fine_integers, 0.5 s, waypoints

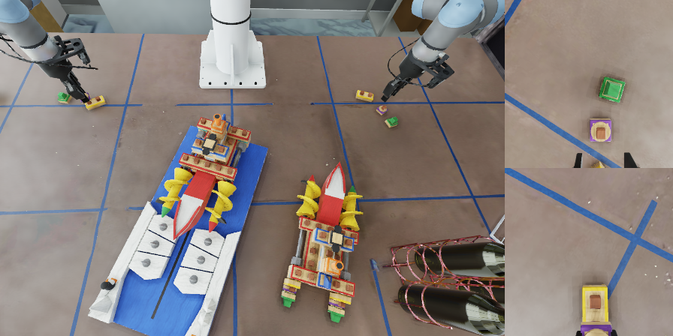R 198 -521 52, 0 0 -100, 88 47 0, 31. L 228 575 74, 0 0 -100, 54 -84 0, 49. Camera 795 8 705, -42 7 -91, 6 100 5
19842,-52081,5217,16190,26922,39,3089,22845,57495,7448,-30127,-8821,12,4896

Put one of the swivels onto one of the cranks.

19831,-52280,4417,16314,26797,-38,18,22845,57492,7492,-30139,-8778,-7,4938
